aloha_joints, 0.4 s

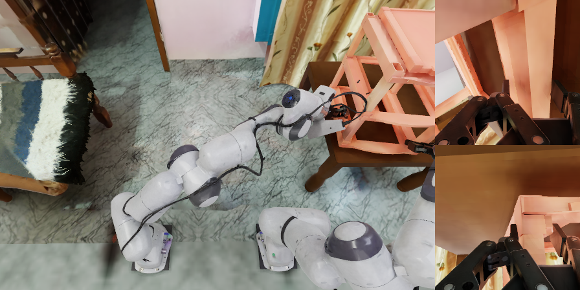R joints -3 -36 -61 -122 12 125 -67, 270 -779 459, 71 0 -70, 3 100 3, 42. L joints -64 43 2 -57 -27 151 -42, 408 -538 433, 18 -79 -59, 18 61 -77, 52. Camera -168 -24 1232, 49 0 -87, -1 -100 -1
[-1.123, 0.758, 0.041, -0.994, -0.463, 2.634, -0.734, 0.59, -0.045, -0.621, -1.060, -2.126, 0.202, 2.173, -1.175, 0.47]

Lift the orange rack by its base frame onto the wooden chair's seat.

[-1.105, 0.746, 0.003, -1.042, -0.500, 2.686, -0.683, 0.15, -0.069, -0.625, -1.033, -2.155, 0.176, 2.185, -1.186, 0.03]
